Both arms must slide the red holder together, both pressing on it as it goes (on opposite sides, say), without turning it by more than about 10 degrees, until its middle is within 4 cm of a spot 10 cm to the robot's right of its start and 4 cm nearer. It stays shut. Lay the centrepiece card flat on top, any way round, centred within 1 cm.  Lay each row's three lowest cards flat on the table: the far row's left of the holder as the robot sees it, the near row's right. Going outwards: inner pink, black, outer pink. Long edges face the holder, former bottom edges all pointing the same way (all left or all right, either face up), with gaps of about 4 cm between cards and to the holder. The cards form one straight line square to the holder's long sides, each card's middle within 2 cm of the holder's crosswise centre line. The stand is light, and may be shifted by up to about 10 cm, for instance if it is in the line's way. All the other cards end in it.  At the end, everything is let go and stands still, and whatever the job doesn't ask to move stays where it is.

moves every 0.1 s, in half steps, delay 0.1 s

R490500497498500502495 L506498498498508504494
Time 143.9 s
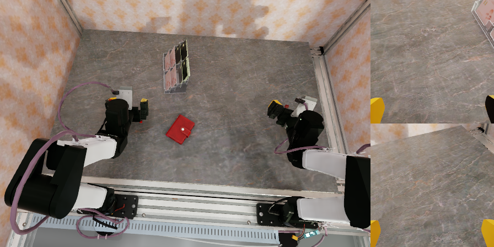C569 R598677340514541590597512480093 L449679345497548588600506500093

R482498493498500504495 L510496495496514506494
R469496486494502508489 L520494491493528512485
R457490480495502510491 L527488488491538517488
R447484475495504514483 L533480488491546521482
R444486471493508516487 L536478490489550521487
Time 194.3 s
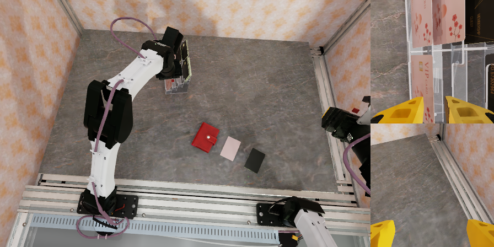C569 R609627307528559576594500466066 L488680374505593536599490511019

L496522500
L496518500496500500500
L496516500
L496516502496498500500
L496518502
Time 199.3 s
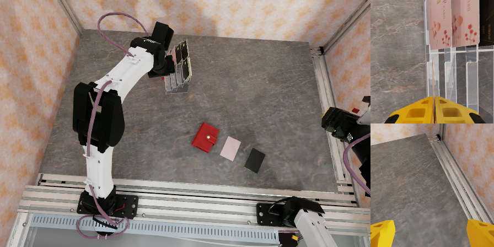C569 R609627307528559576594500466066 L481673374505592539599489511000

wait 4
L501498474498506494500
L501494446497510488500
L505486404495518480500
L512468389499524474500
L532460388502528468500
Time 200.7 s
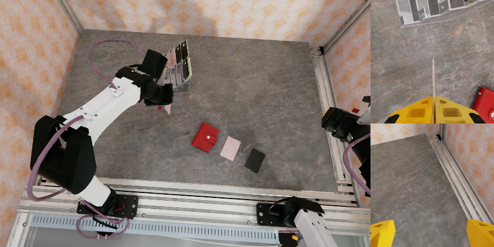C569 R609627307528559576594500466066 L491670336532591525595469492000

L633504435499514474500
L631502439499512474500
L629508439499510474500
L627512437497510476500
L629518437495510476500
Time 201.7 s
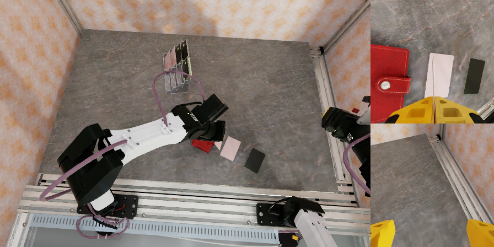C569 R609627307528559576594500466066 L538675306554584510583450475000

L649498446498510470500
L647502444496510472500
L647504442496512472500
L647506440494512472500
L645506436494512472500
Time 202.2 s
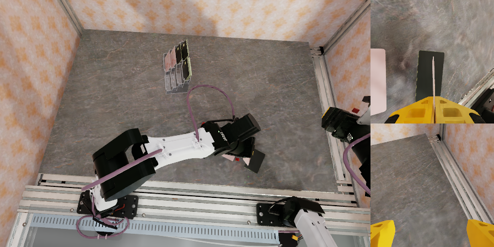C569 R609627307528559576594500466066 L564676293564577503574440470000

L643508434495512474500
L627524441495512476500
L611542448495510478500
L574558470497506484500
L547564485497504488500
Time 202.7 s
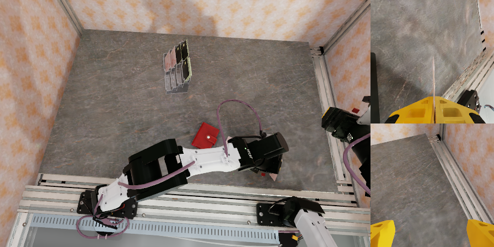C569 R609627307528559576594500466066 L584682281571571496566432467000

L532540494499502488500
L528518496499502486500
L524510497499502488500
L518514495499502490500
L516518495500502494500
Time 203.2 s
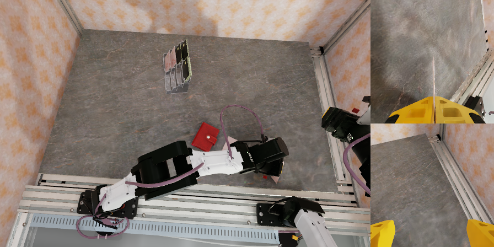C569 R609627307528559576594500466066 L586685281572569496564431468000

L514518495500504494500
L512520493
L508514494
L506504496
L504496498
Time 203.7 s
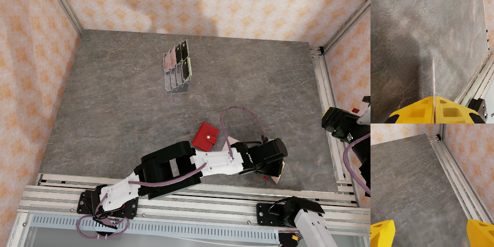C569 R609627307528559576594500466066 L588688281574567495562429467000

hold
hold
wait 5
L498502500500500500514
L498500500500500500510
L498500500500500500506
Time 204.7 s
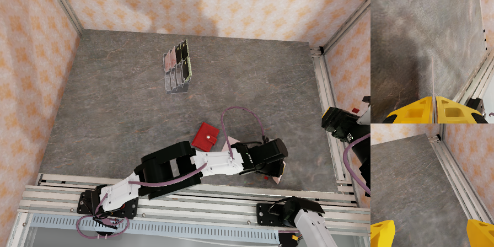C569 R609627307528559576594500466066 L588687281574567495562429467011

hold
hold
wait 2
L494496502500500500506
L488492505500500500506
L477478513
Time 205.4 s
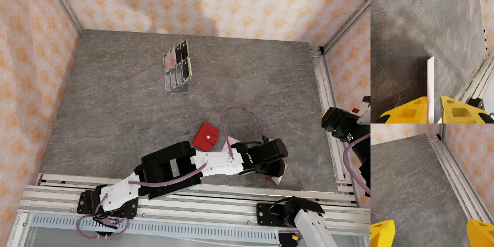C569 R609627307528559576594500466066 L588688281574567494562429467015

L469460520
L475420523
L483380525504498494500
L472352538506492494500
L459342548506488496500
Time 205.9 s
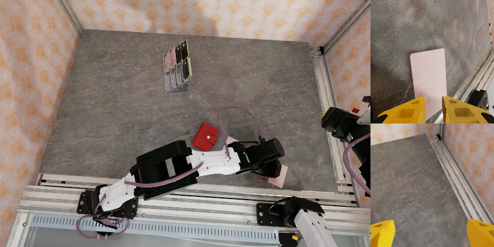C569 R609627307528559576594500466066 L583683280572569493563430466015

L428366572510478499500
L401398594512470505500
L376436607515464511500
L362466610515460517500
L362476608517458519500
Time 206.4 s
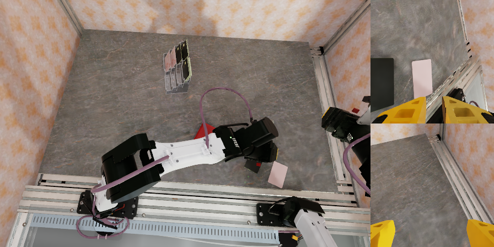C569 R609627307528559576594500466066 L568666294573568506567431472015

L364472606519458519500
L364464606521458517500
L362464606521458515500
L358468606521458515500
L357472602519458517500
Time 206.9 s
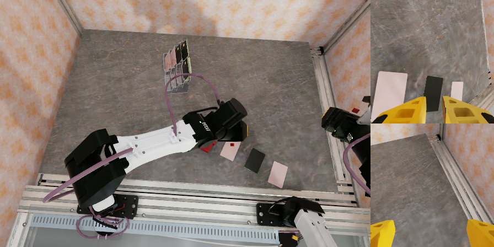C569 R609627307528559576594500466066 L545663312563572528577439483015

L357476600519458517500
L357476598519458517500
L353480596519458519500
L353480594519458519500
L359480598517462519500
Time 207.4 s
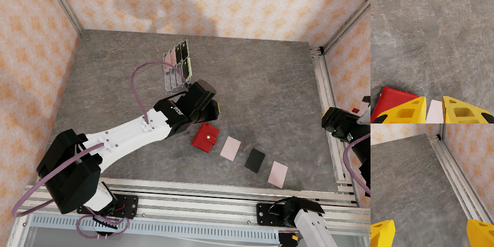C569 R609627307528559576594500466066 L521661331549573548584446497015

L365480604517464517500
L388480616515470515500
L409478627513476513500
L442476643511484509500
L462478652506490508500
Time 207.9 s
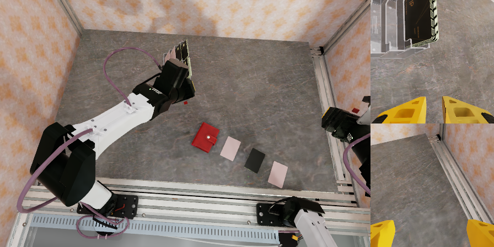C569 R609627307528559576594500466066 L503660354534572561587451508015

L470482648502496506500
L476486640
L475492630
L475500624496500504500
L476516603494500504500
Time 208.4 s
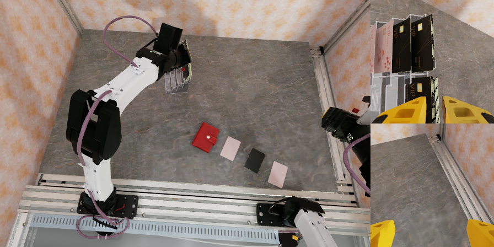C569 R609627307528559576594500466066 L500657386533569565587451508015

L475532586492500504500
L475540559490500505505
L476538545490500505505
L479522523492500504500
L481506513
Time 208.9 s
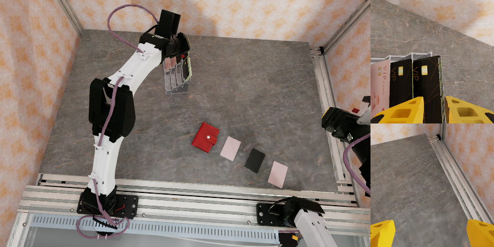C569 R609627307528559576594500466066 L500665399533571563588452508019

L480498505
L480494507
L478496507
L478496507
L480498505
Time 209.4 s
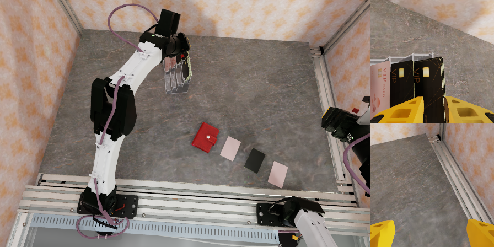C569 R609627307528559576594500466066 L499664399533571562588453508019

L486502503
L494508500
L500504500
hold
hold
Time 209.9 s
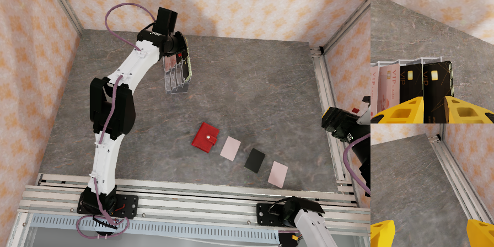C569 R609627307528559576594500466066 L497665400531572561588454510019

L502496500
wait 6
L500514498498498500500
L498526498496498502500
L498528498
L496538496494498502500
L496546496492498502500
L496552496492498504500
L496552496492498504500
L494552496492498504500
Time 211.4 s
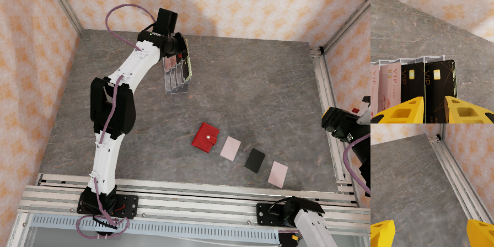C569 R609627307528559576594500466066 L497667399531573560588454510019

L494550496492498502500
L492550496492498504500
L492550498492500504500
L492544498494500502500
L494538498494500502500
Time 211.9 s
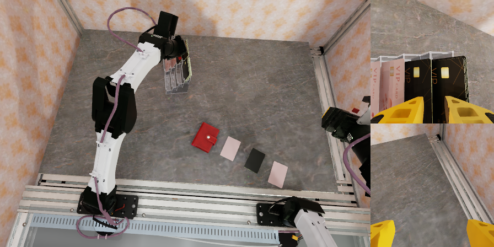C569 R609627307528559576594500466066 L497671399530575558589455511019

L494530498
L494528498
L494526498
L494526498
L494526498
L494520500
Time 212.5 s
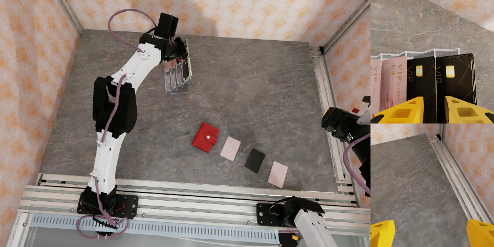C569 R609627307528559576594500466066 L496673399530576557589456512019

L496510502
L498502502
hold
hold
hold
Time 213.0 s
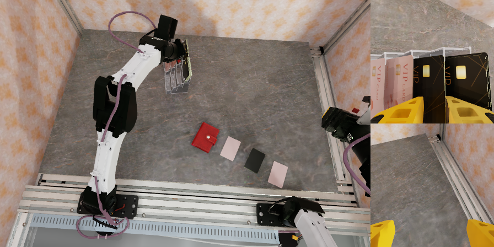C569 R609627307528559576594500466066 L496674399530577557589456512019

L506496500502500500489
L510492501502498500489
L504490500502498500492
L495492490
L487492487
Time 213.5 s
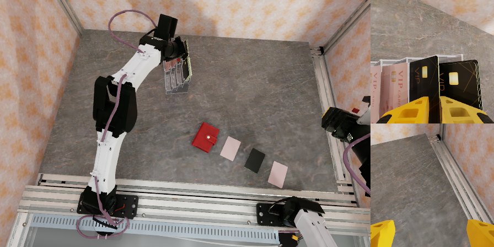C569 R609627307528559576594500466066 L496673401531574560589455510009

L479492485494498502500
L473492483494498502500
L467490484492498502500
L465492482492498502500
L465494482492498502500
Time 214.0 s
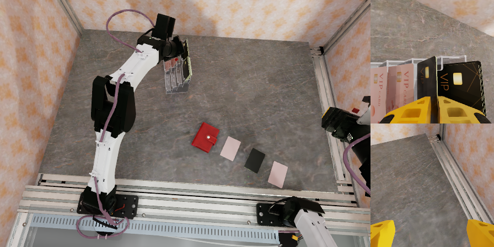C569 R609627307528559576594500466066 L494672401531574560588454511005

L473494479492500504495
L483486481494500502495
L495468484
L495468482
L491454482500500500500
